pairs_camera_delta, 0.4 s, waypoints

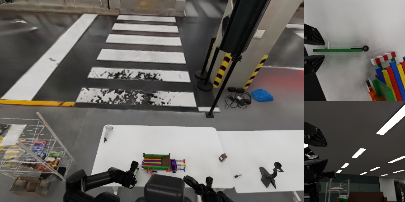R 249 558 1116, -79 -62 1, -40 52 75, 25. L -153 648 1253, 6 49 87, 93 28 -23, 21. Camera 1398, 3 -69 -72

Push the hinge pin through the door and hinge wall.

R: position x=+11 y=+2 z=+5 rotation rx=-2.2 ry=+2.6 rz=-0.7 grip=+1 | L: position x=+1 y=-7 z=-9 rotation rx=+0.3 ry=-0.3 rz=-0.2 grip=-21
